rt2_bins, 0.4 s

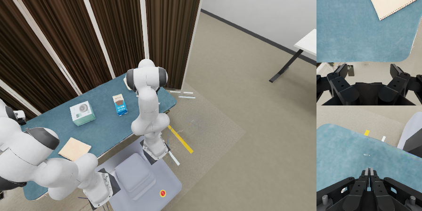R 290 -508 85, -34 -15 -93, -38 92 -1, 2. L 456 469 316, -3 27 -96, -100 -1 3, 85. Camera -372 -14 1189, 45 -36 -82, -61 -79 1

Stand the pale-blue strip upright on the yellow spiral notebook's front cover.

0 128 128 128 128 128 128 255 128 128 128 128 128 128 0
